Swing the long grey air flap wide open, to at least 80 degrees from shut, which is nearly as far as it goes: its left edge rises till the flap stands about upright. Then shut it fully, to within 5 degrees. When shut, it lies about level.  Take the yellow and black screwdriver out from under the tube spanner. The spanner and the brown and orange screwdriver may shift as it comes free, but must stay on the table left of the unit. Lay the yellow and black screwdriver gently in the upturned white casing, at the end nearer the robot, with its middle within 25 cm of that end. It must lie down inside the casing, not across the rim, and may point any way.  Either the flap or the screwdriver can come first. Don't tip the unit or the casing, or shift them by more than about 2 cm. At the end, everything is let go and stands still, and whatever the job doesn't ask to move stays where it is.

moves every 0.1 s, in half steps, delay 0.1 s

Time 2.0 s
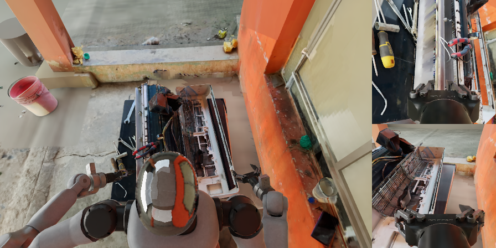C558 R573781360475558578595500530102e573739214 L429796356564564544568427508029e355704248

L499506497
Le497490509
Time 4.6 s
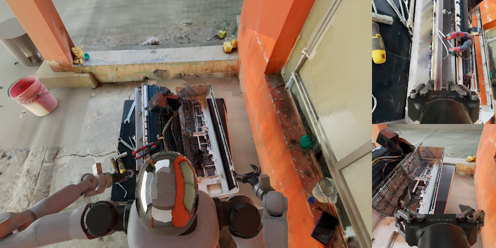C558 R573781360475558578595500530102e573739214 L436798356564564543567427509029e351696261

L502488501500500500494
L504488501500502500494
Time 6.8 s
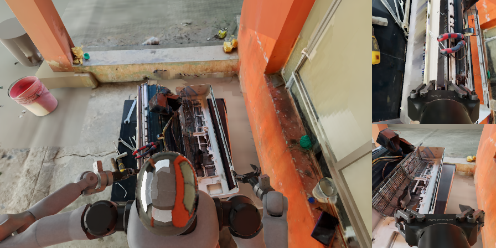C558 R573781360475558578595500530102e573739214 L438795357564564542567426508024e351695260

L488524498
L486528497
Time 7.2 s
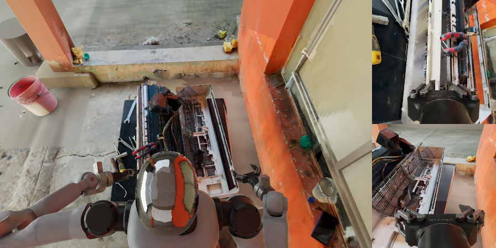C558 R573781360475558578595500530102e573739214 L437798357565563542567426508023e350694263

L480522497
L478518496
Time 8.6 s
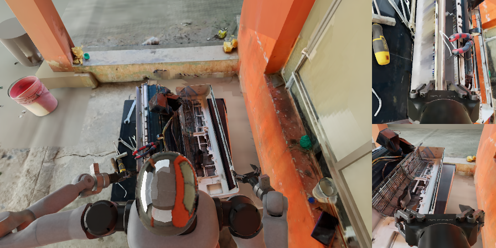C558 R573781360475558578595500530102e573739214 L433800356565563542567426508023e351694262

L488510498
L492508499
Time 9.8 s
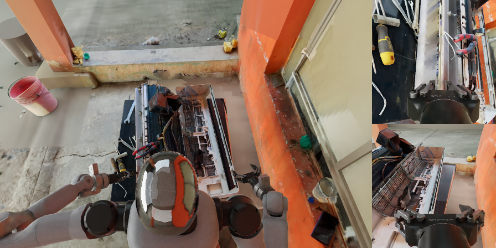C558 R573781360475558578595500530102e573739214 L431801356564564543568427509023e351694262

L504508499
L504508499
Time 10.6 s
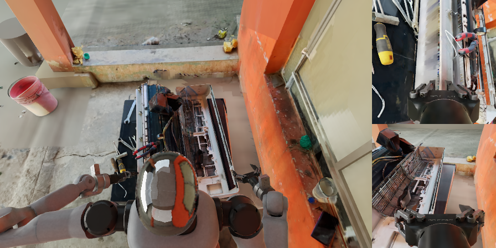C558 R573781360475558578595500530102e573739214 L432803356564564542567427509023e350694265

hold
hold
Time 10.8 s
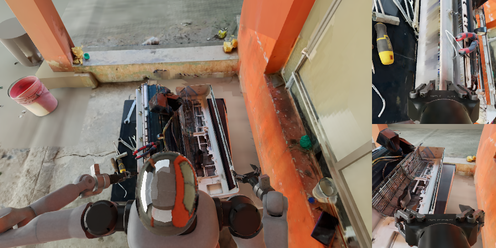C558 R573781360475558578595500530102e573739214 L432803356564564542568427509023e350694263

L472474490
L442446479499498502500
L435470509496490516500
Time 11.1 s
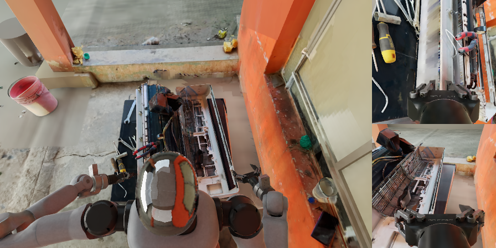C558 R573781360475558578595500530102e573739214 L426799353564565541568427510023e352695256

L448506532492488529500
L460524539488490532508
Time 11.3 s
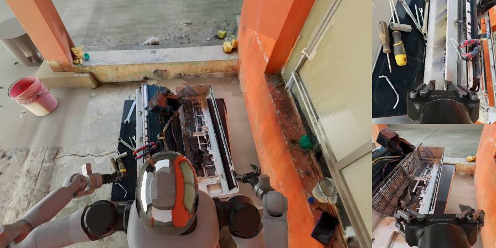C558 R573781360475558578595500530102e573739214 L420800356554573542575436516023e353695253

L459530543488490532508
L477518530495494519506
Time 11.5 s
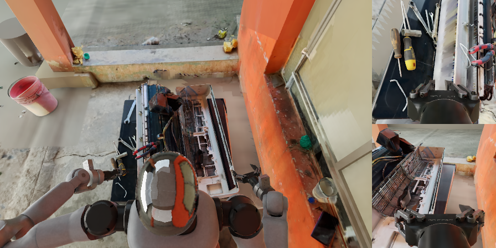C558 R573781360475558578595500530102e573739214 L415804360543581540581446522029e352695257

L477520530495494519506
L462534535488490528505
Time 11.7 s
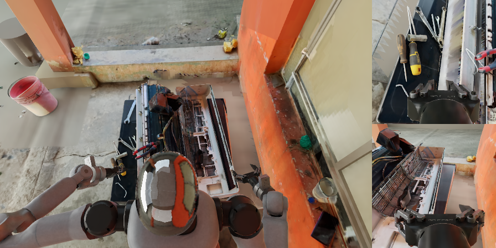C558 R573781360475558578595500530102e573739214 L413806362537584539584452525031e350694264

L474520531493494521500
L473520527494494517506
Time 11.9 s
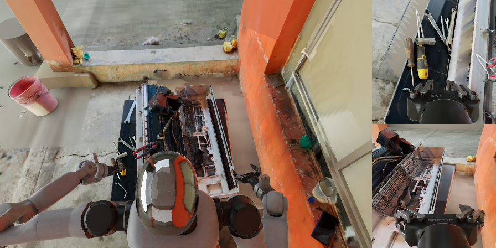C558 R573781360475558578595500530102e573739214 L410808366529588537587460528034e349693270

L467528526491490520505
L468526531493492521500
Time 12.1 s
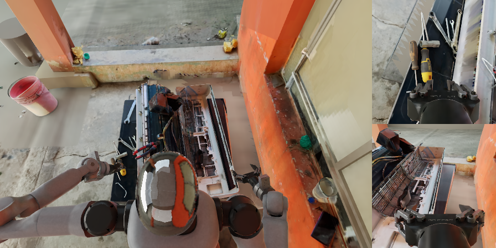C558 R573781360475558578595500530102e573739214 L407811368521591535588467533038e349692277

L481514517496496511500
L483512511497496509505
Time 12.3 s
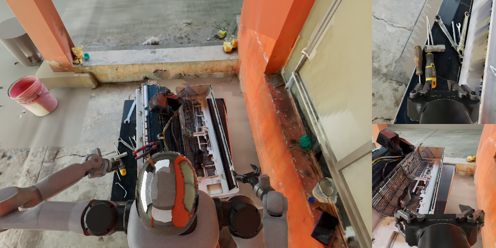C558 R573781360475558578595500530102e573739214 L405813370516593534590472534038e349691283

L483514513496496511505
L484514514496496511500
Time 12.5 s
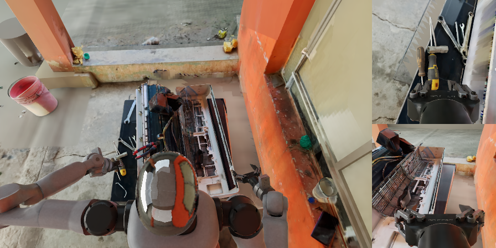C558 R573781360475558578595500530102e573739214 L403814371512594533590476536042e349690286

L485512512497496509500
L488508509497496508500
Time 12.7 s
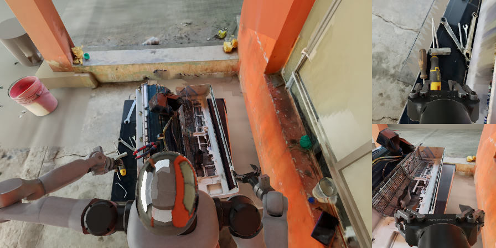C558 R573781360475558578595500530102e573739214 L402816372508595532590479538043e350690290

L490506509498498506500
L491506507498498506500
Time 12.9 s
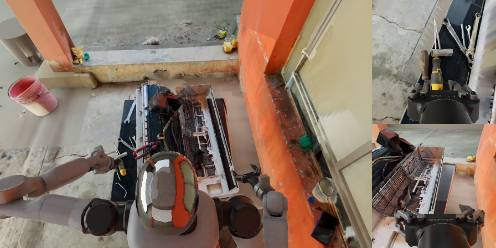C558 R573781360475558578595500530102e573739214 L401816373506595531590482538043e350690293

L491508507498498506500
L493508508499498504500
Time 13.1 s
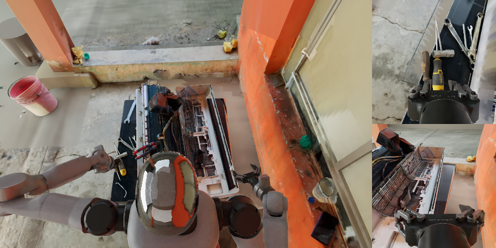C558 R573781360475558578595500530102e573739214 L400817374504595530591484539043e350689295

L492504505
L495502502
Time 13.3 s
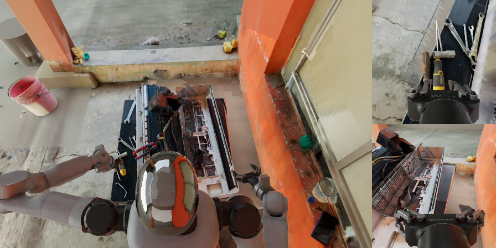C558 R573781360475558578595500530102e573739214 L399818374503595530591485540043e351689296

hold
hold
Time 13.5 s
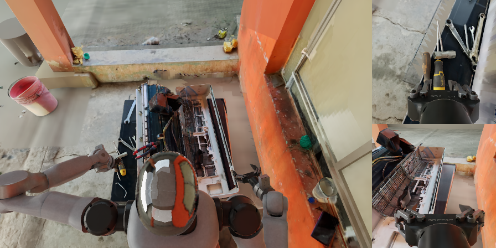C558 R573781360475558578595500530102e573739214 L399818374503595530590485540043e351689297

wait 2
L499520508499498502500
L502534513499496502500
L502538513
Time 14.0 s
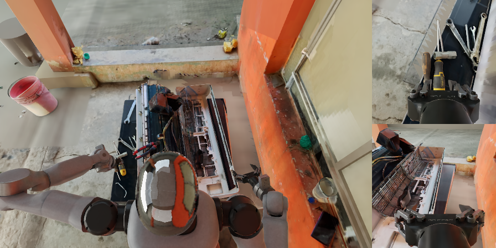C558 R573781360475558578595500530102e573739214 L400821376502595530590485541043e352689300

L498530510497498501500
L497524508
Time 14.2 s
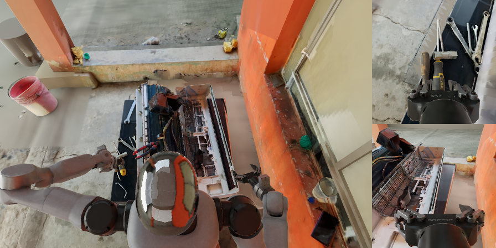C558 R573781360475558578595500530102e573739214 L400824377502596529590486542043e353690305

L499518508
L500516506e511490529
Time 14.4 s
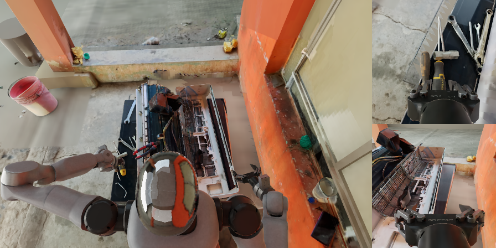C558 R573781360475558578595500530102e573739214 L399826377501596529590486542043e354690308

L501508504e508486524
L498506506
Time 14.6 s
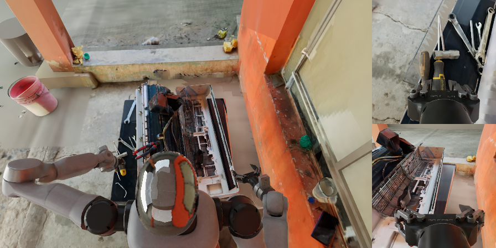C558 R573781360475558578595500530102e573739214 L400828378501596528590486542043e355689310

L499508504
L501510504
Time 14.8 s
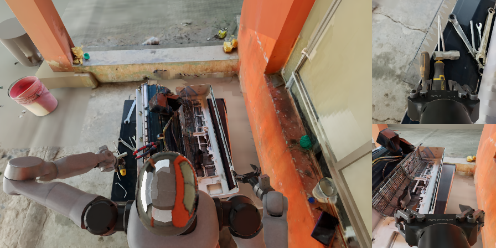C558 R573781360475558578595500530102e573739214 L400828378501596529590486542043e355689311

L501512504
L501510504
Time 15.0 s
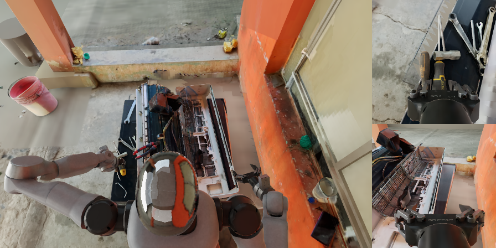C558 R573781360475558578595500530102e573739214 L400830378501596529590486542043e356689312

L499504504e505490515
Le505490510
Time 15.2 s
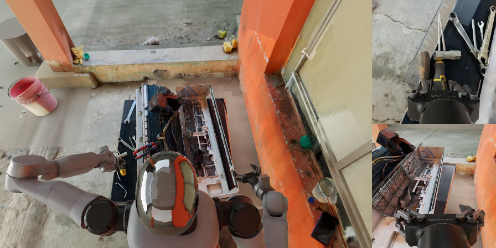C558 R573781360475558578595500530102e573739214 L400830378501596528590486542043e356689313

L501498504502500501460
L501498503502500501460
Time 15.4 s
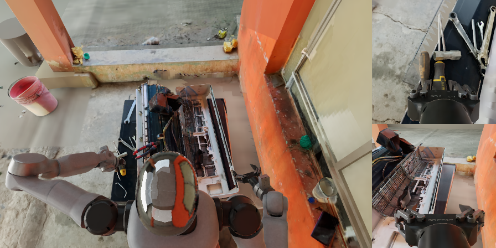C558 R573781360475558578595500530102e573739214 L399830379501596529590486542032e356688314

L503500499500500500468
L503500499501500498470
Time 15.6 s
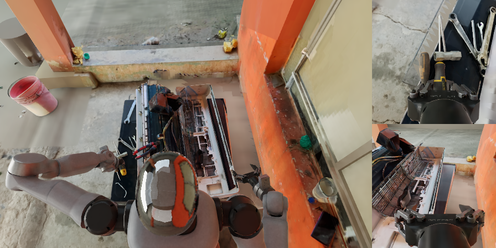C558 R573781360475558578595500530102e573739214 L399830379501596529590486542031e356688314

L500500500500500500470
L500500500500500500470
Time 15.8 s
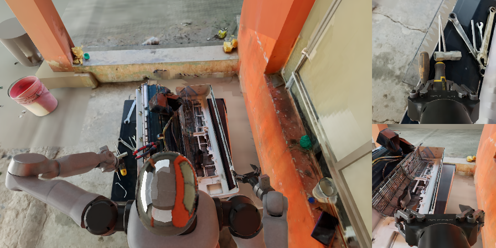C558 R573781360475558578595500530102e573739214 L400830379501596529590486542031e356688314

hold
hold
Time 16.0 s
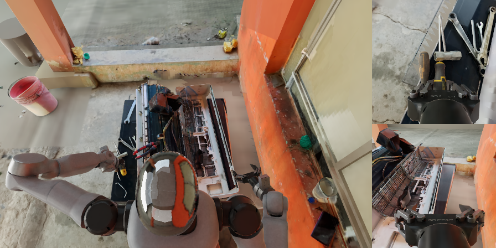C558 R573781360475558578595500530102e573739214 L400830379501596529590486542031e356688314

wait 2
L506498500
L511498500
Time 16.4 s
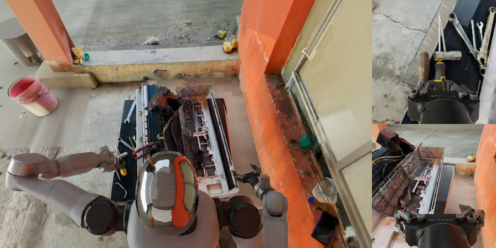C558 R573781360475558578595500530102e573739214 L400830379501596529590486542031e357688314

L515498501
L515496501
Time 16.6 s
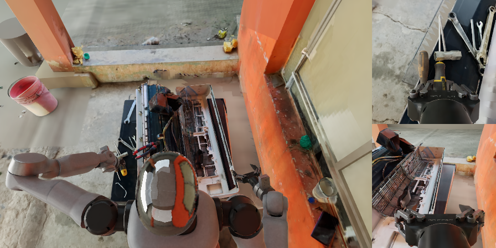C558 R573781360475558578595500530102e573739214 L401830378501596529590486542031e357688315

L516496504
L516496504e508490518
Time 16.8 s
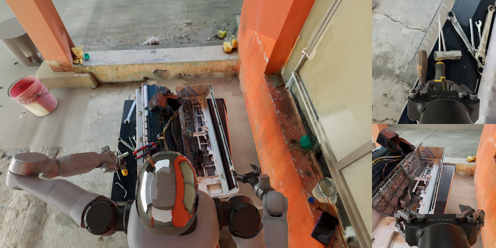C558 R573781360475558578595500530102e573739214 L402830378501596529590486542031e357688316

L513496505e509490516
L508496503
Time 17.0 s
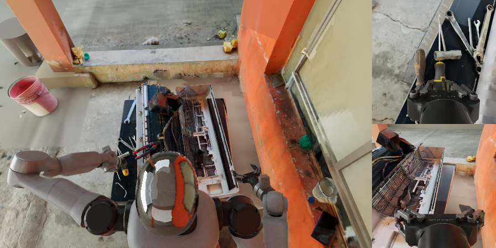C558 R573781360475558578595500530102e573739214 L403830378501596529590486542031e358687317

L503498503
hold
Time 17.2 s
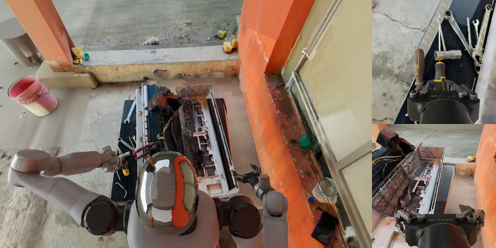C558 R573781360475558578595500530102e573739214 L404830378501596529590486542031e358687317

hold
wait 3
L494498498500490500490
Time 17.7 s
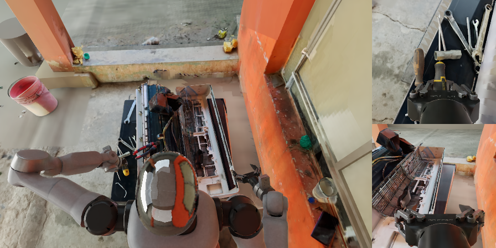C558 R573781360475558578595500530102e573739214 L404830378501596529590486542031e358687317

L488496493500480500490
L486492486500478500490
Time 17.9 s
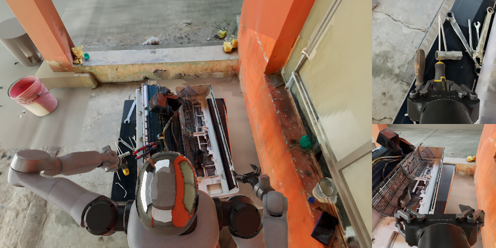C558 R573781360475558578595500530102e573739214 L402829379499596529586486548031e358687316

L486488484501480498490
L494470487501488498490
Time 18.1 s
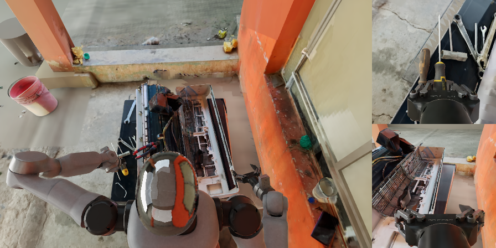C558 R573781360475558578595500530102e573739214 L401828377497596529583486555031e356687314

L500454489
L511432481508506495490
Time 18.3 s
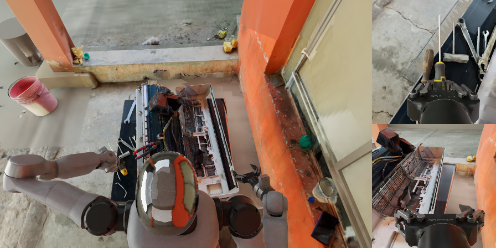C558 R573781360475558578595500530102e573739214 L400823377497595530581486556031e354686308

L515420471518514492490
L515454471511508493490
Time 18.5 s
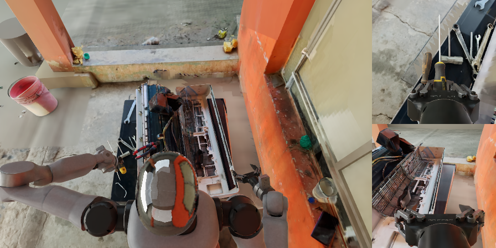C558 R573781360475558578595500530102e573739214 L400815375500593536584480551031e351687298

L516486486
L505500498
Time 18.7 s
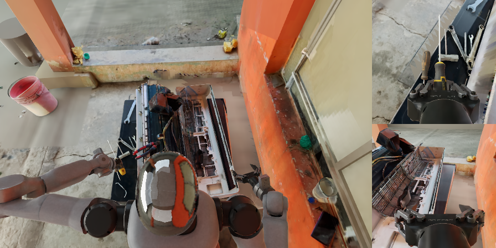C558 R573781360475558578595500530102e573739214 L402813373502593537584478550031e350687292

hold
L501502496
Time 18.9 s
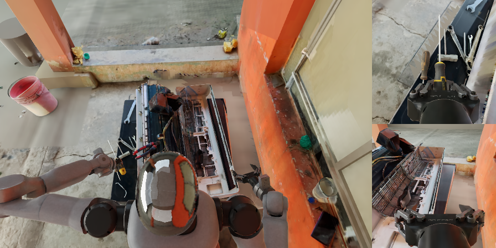C558 R573781360475558578595500530102e573739214 L402813373502593537584478550031e350687292

L499502496
hold
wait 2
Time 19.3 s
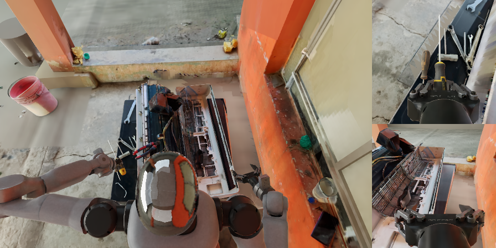C558 R573781360475558578595500530102e573739214 L402813373502593537584478550031e350688288

hold
L507456486506514496490
L516410472514528490490
L530388470519528483490
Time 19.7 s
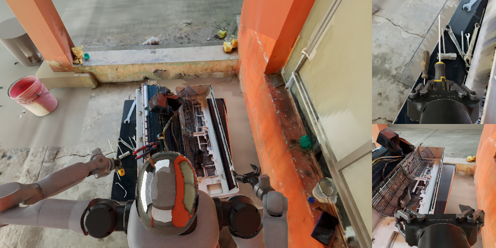C558 R573781360475558578595500530102e573739214 L402806369508592539588475540031e350695273

L534384476521528484490
L543392481520530486490
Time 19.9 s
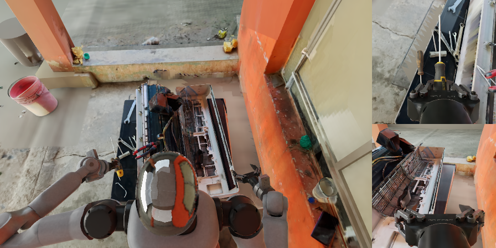C558 R573781360475558578595500530102e573739214 L406795366518588544590467529031e353703255

L554404481518530485490
L575418487513530488490e503470480
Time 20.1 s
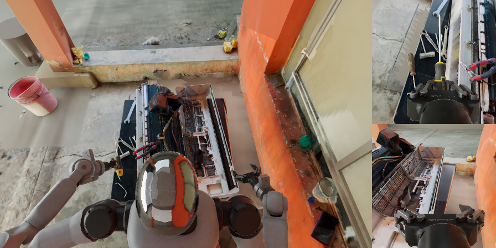C558 R573781360475558578595500530102e573739214 L411785364528584547591461517031e356705247

L587428489507530492490e481438523
L590448492504526495490
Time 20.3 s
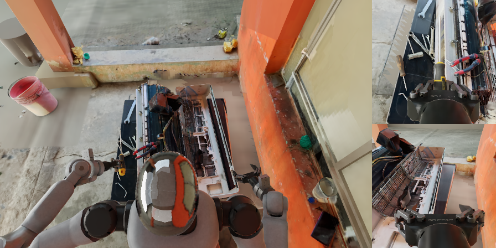C558 R573781360475558578595500530102e573739214 L420778363535582546591458506031e356702247

L579466494501520496490
L573474497501516496490
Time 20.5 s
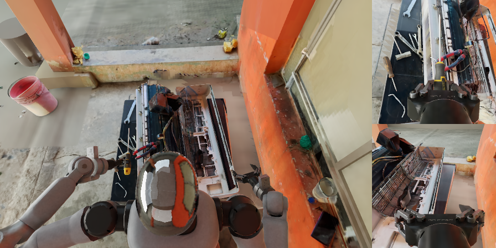C558 R573781360475558578595500530102e573739214 L428775361539581543590457500031e354699251

L546482502503510497490e488478532
L549488501503508499490e488474538
